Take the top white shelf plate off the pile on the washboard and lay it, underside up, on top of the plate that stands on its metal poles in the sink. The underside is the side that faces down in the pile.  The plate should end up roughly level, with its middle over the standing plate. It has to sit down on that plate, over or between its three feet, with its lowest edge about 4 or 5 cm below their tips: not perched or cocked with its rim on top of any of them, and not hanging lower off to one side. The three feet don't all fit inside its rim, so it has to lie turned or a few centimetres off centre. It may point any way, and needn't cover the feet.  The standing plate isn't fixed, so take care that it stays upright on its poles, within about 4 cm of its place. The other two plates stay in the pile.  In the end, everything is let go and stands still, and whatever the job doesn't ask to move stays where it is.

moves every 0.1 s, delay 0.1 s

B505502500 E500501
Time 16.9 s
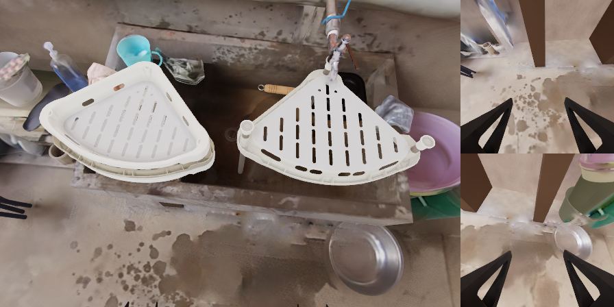C569 R572757214510562578599484500089e561725063 L432757216497561579599512495089e434726064 E500516

R503499500 B509504500
R503499500 B513506500
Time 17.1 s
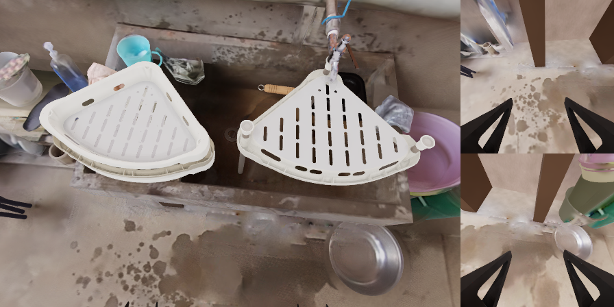C569 R572757214510562578599484500089e561725064 L432757216497561579599512495089e434726065 E500516

R502500500 B517508500
B518509500
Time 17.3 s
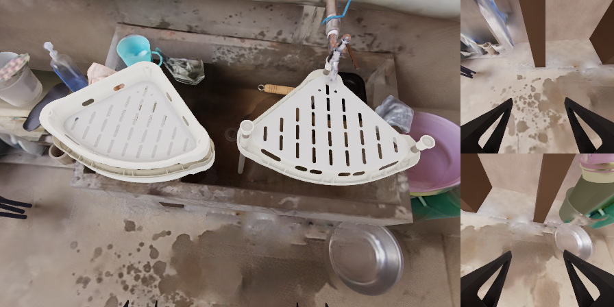C569 R572757216510562578599484500089e561725065 L431757218497561579599512495089e434726066 E500516

B518509500
B518509500
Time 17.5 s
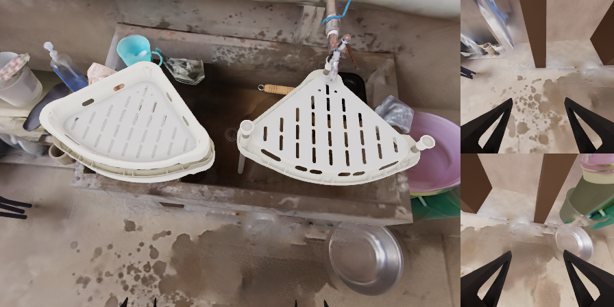C569 R571757218510562578599484500089e560725067 L430757220497561579599512495089e433726068 E500516

B518509500
B518509500
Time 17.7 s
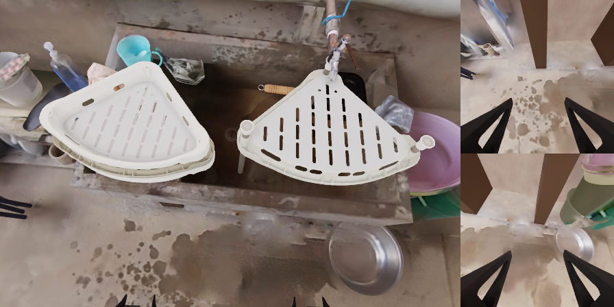C569 R570757220510562578599484500089e559725070 L429757222497561579599512495089e432726070 E500516

B518509500
B518509500
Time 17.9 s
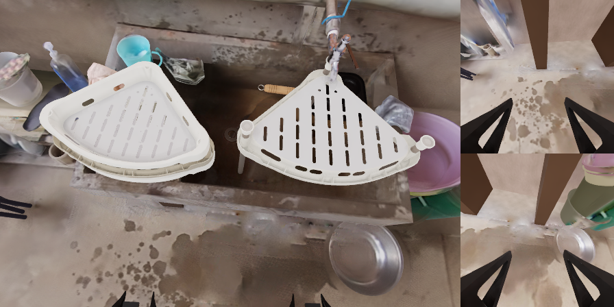C569 R569757223510562578599484500089e558725072 L428757225497561579599512495089e431726073 E500516

B518509500
B518509500
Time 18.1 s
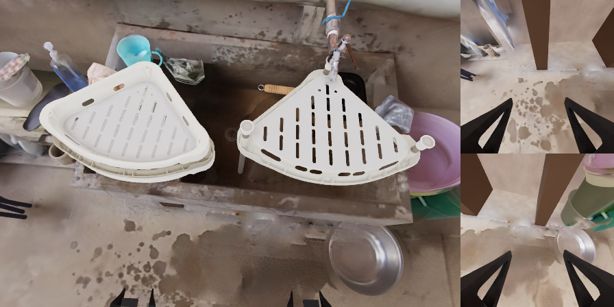C569 R568757225510562578599484500089e557725074 L427757227497561579599512495089e430726075 E500516

B518509500
B518509500
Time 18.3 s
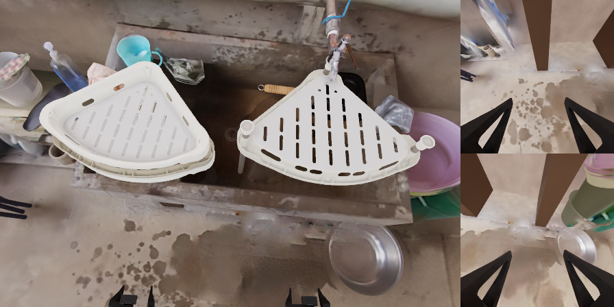C569 R566757227510562578599484500089e556725076 L426757229497561579599512495089e429726077 E500516

B518509500
B518509500
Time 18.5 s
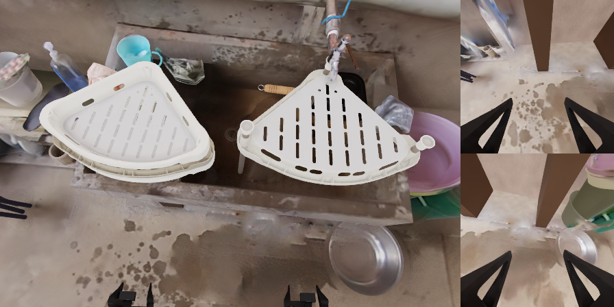C569 R565757229510562578599484500089e555725079 L425757231497561579599512495089e427726079 E500516

B518509500
B518510500
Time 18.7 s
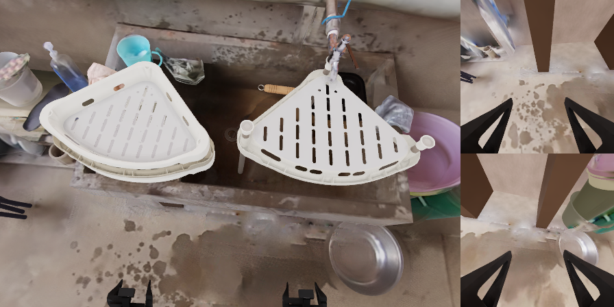C569 R564757231510562578599484500089e554725081 L424757233497561579599512495089e426726082 E500516

B518510500
B518509500
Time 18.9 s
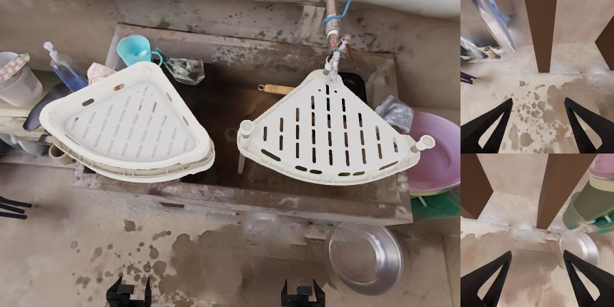C569 R563757234510562578599484500089e552725083 L423757236497561579599512495089e425726084 E500516

B518509500
B518509500
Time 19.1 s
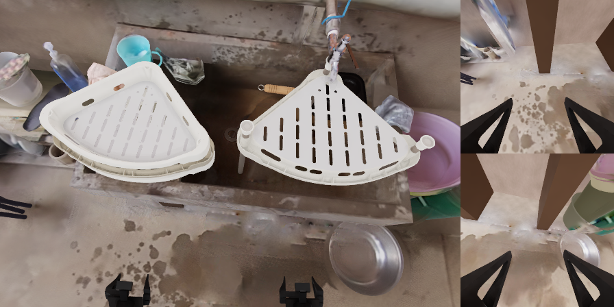C569 R562757236510562578599484500089e551725085 L422757238497561579599512495089e424726086 E500516

B518509500
B518509500
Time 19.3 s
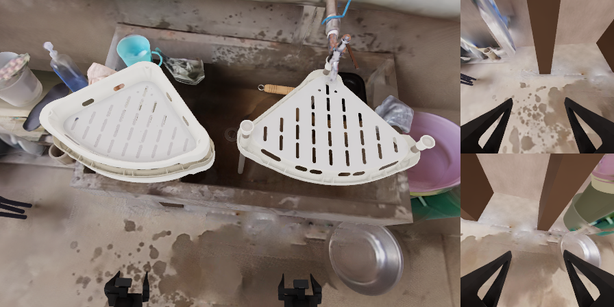C569 R561757238510562578599484500089e550725087 L421757240497561579599512495089e423726088 E500516

B518509500
B518509500
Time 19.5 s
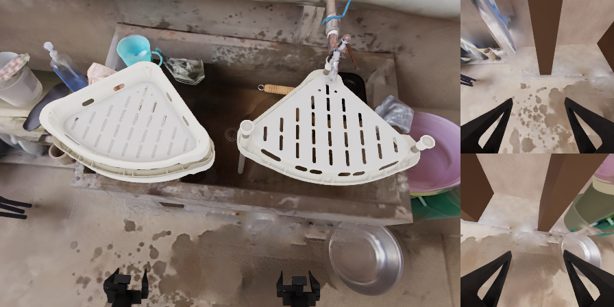C569 R560757240510562578599484500089e549725090 L420757242497561579599512495089e422726090 E500516

B518509500
B513507500
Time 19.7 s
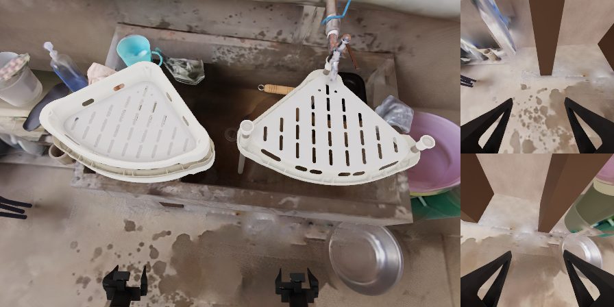C569 R559757243510562578599484500089e548725092 L419757245497561579599512495089e421726093 E500516

B509505500
B505503500
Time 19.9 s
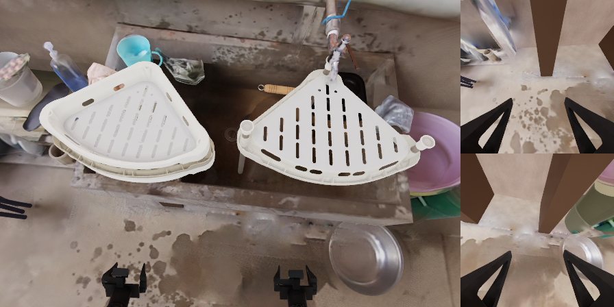C569 R558757244510562578599484500089e547725094 L418757246497561579599512495089e420726095 E500516

hold
hold
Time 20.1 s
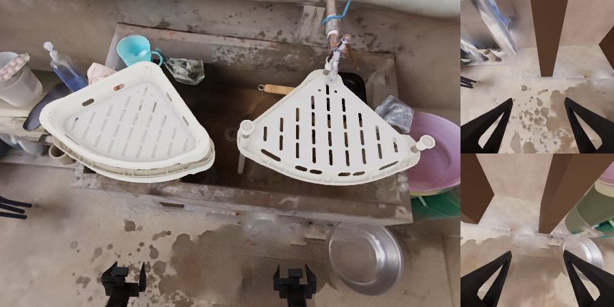C569 R558757245510562578599484500089e547725094 L418757247497561579599512495089e420726095 E500516

hold
hold
L500489501500502502460
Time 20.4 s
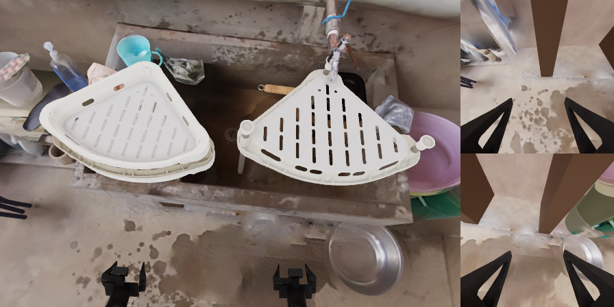C569 R558757245510562578599484500089e547725094 L418757247497561579599512495089e420726095 E500516

L500478501500504503460
L499462502502507506468
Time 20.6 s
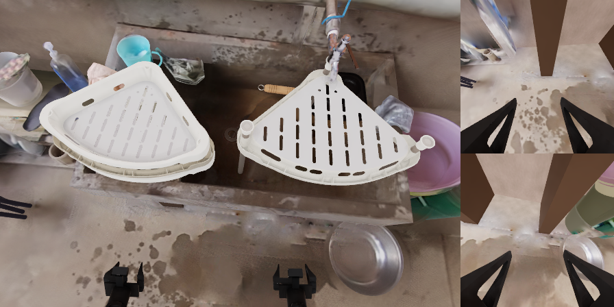C569 R558757245510562578599484500089e547725094 L418756247498562578599512493065e419726095 E500516

L496452503504508508488
L494445504506509510500
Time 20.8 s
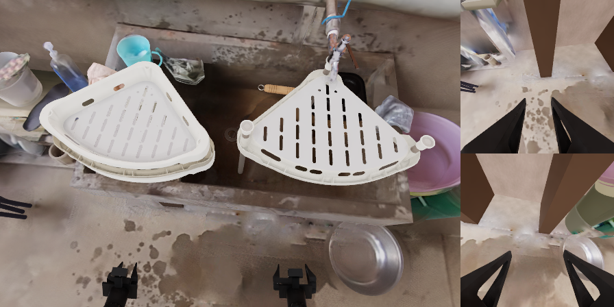C569 R558757245510562578599484500089e547725094 L419748247500561579598516488042e414725095 E500516

L494442504507509510500
L495442503507510510500
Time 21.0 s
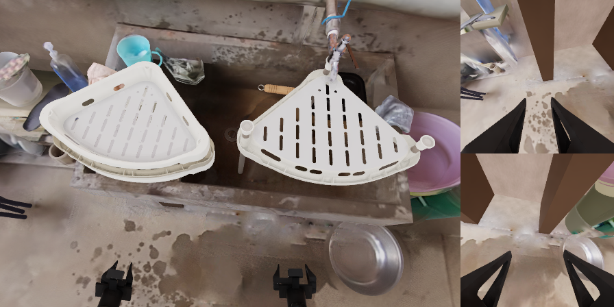C569 R558757245510562578599484500089e547725094 L418737247501557582596522483042e408724096 E500516

L495441503508510511500
L495441504509510512500
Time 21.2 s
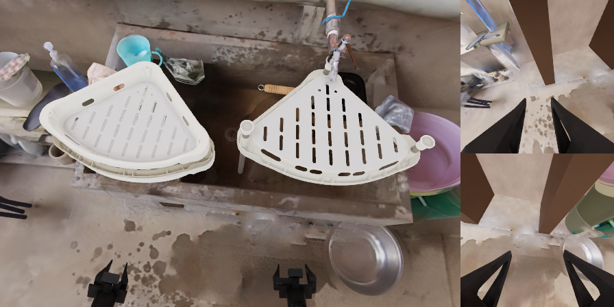C569 R558757245510562578599484500089e547725094 L418726248504553585593529478042e400722097 E500516

L495441504509510511500
L495442504509510511500
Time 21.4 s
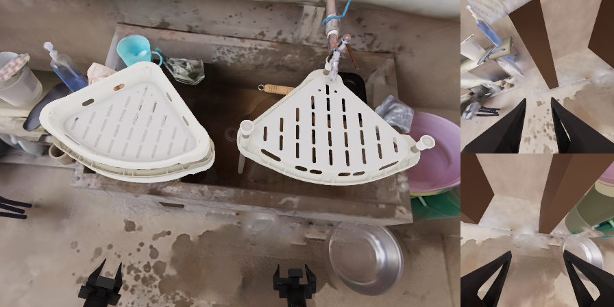C569 R558757245510562578599484500089e547725094 L417715248506549587589537473042e392719099 E500516

L495441505509509512500
L496441506509509513500
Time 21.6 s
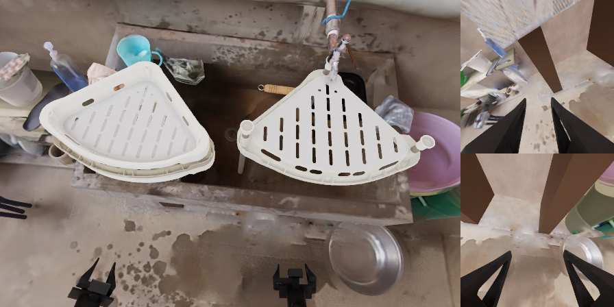C569 R558757245510562578599484500089e547725094 L417704249509544589584545470042e384716102 E500516

L497440507509510513500
L496439508508510513500
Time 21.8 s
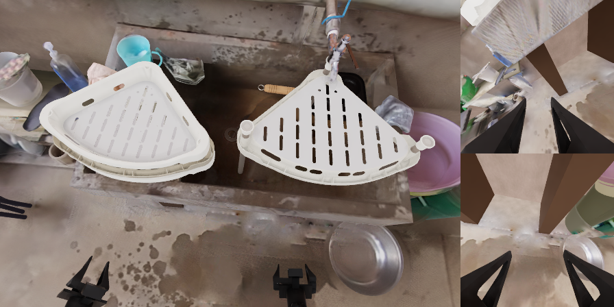C569 R558757245510562578599484500089e547725094 L417693250512539591578553467042e376712105 E500516

L495440509507509513500e465473526
L496440511506509514500e467470529
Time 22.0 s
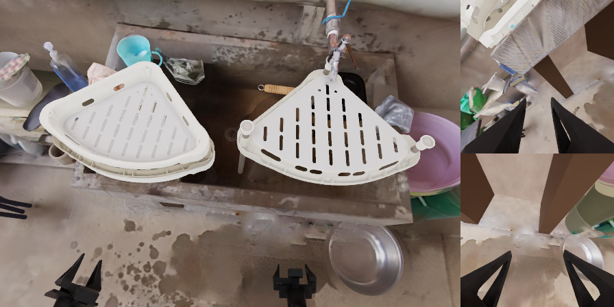C569 R558757245510562578599484500089e547725094 L416682251515536592571561464042e369707110 E500516

L497440511506508514500
L496439513505509515500
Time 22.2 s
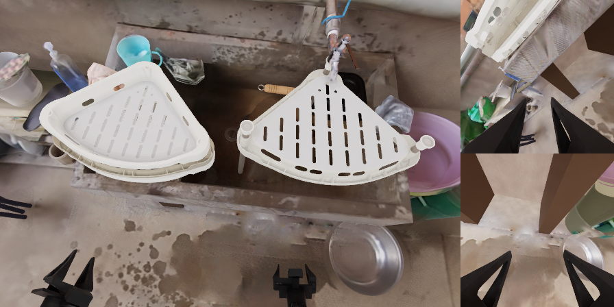C569 R558757245510562578599484500089e547725094 L416672253518535592563568462042e363701116 E500516

L495438514503509516500
L495438517501509517500
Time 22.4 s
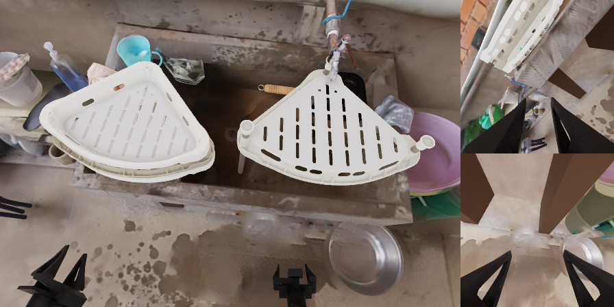C569 R558757245510562578599484500089e547725094 L417662255521534591554574460042e357694122 E500516

L494436519500510518500e469441544
L494435521497511520500e473436548
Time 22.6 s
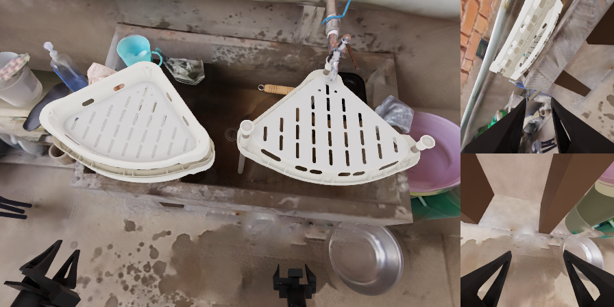C569 R558757245510562578599484500089e547725094 L417653257523536590545578457042e352686128 E500516

L494431524495512522500e477430553
L493429527493513524500e483426558
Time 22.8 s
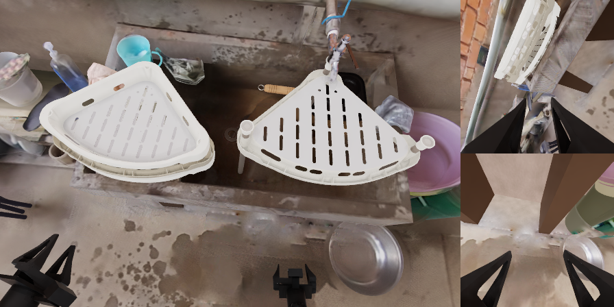C569 R558757245510562578599484500089e547725094 L417648260525539589537581454042e349680134 E500516

L493426530491515526500e489422564
L491435526492512523500e492433554
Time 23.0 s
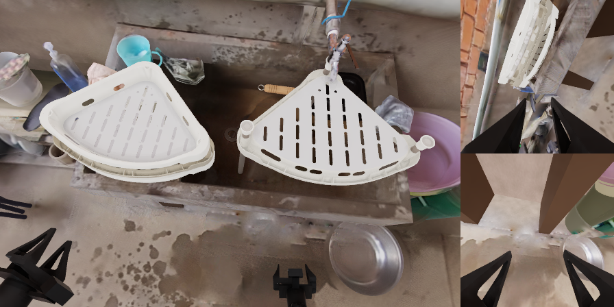C569 R558757245510562578599484500089e547725094 L418643262527542587530582451042e348674139 E500516

L490436526491512523500e496434554
L489440525491511522500e499438551
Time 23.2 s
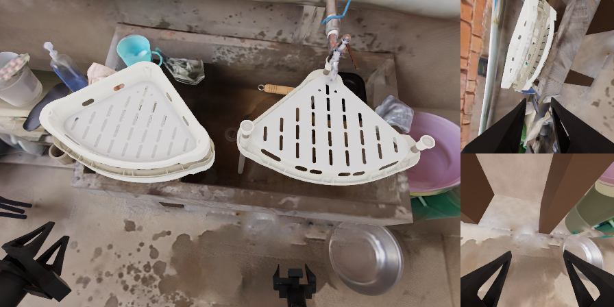C569 R558757245510562578599484500089e547725094 L419639264528546584523582448042e347670143 E500516

L489442526490511522500e503439552
L489446524491510521500e505444548
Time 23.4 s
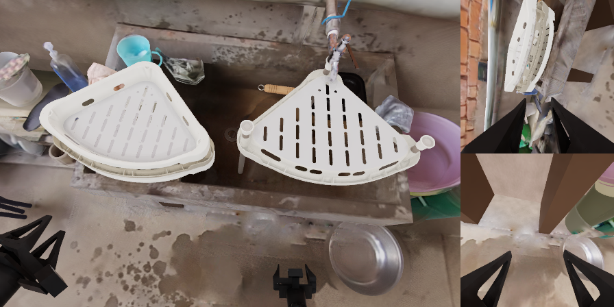C569 R558757245510562578599484500089e547725094 L419635266529550582515582445042e347665148 E500516

L490448526490511521500e510445551
L491453524491510519500e512451546
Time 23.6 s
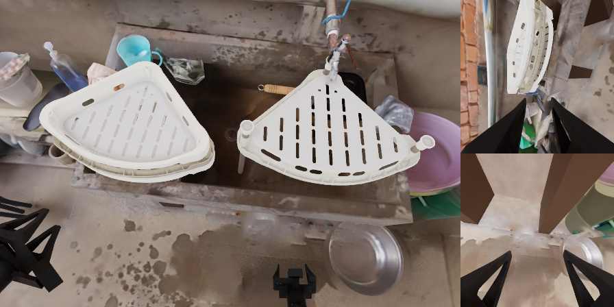C569 R558757245510562578599484500089e547725094 L418631269528554579508581442042e348660152 E500516

L493453526490511519500e517451549
L496460523491510517500e517458543
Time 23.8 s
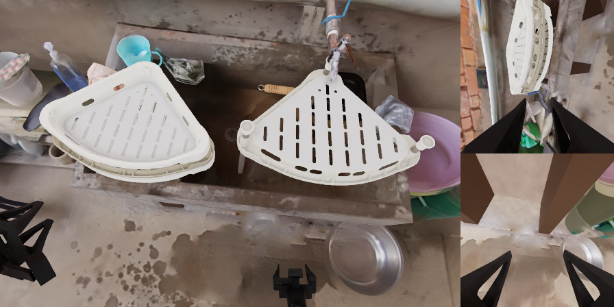C569 R558757245510562578599484500089e547725094 L417628271527559576500579439042e349655157 E500516

L497462529490512518500e524456547
L499465534488513519500e530453551
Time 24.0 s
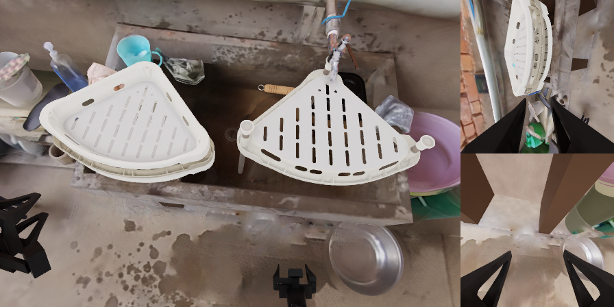C569 R558757245510562578599484500089e547725094 L417624274526564572491576436042e351651162 E500516

L501476540490513518500e531459548
L502485541492512516500e531465542
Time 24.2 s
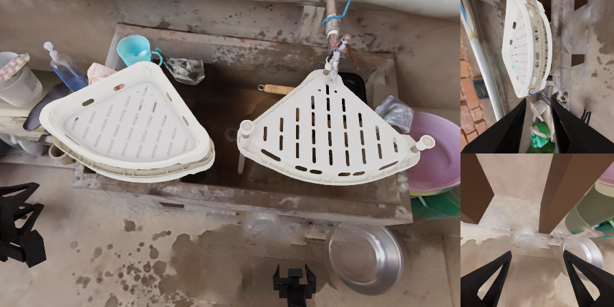C569 R558757245510562578599484500089e547725094 L417621278525570567481572433042e354646167 E500516

L503492537494510512500e526472533
L504498527497506507500e517483521
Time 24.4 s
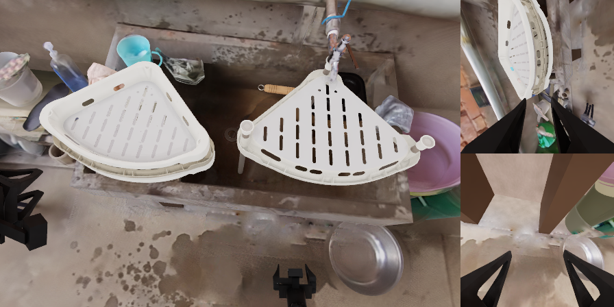C569 R558757245510562578599484500089e547725094 L417621285523575562470566431042e359641173 E500516

L503502514
L502507505
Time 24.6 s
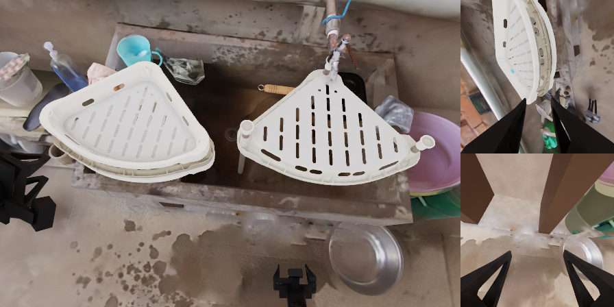C569 R558757245510562578599484500089e547725094 L418621290522577560465564431042e362638177 E500516

L500510505
L499511505
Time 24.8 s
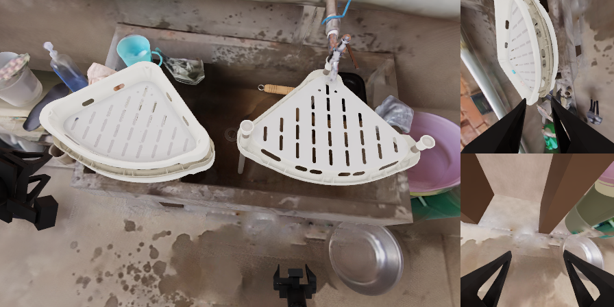C569 R558757245510562578599484500089e547725094 L419621290523576560465564432042e362639177 E500516

L499510504
L501509503
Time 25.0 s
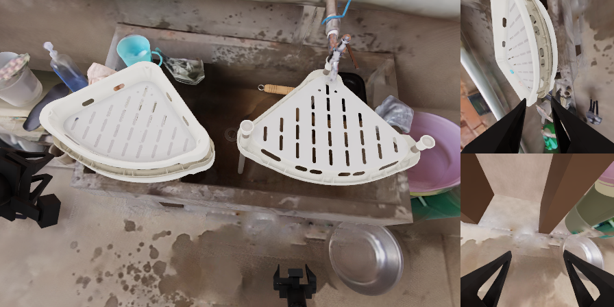C569 R558757245510562578599484500089e547725094 L418623291522577560465564431042e362639177 E500516

L501509502e497499498
L501509502e497498498
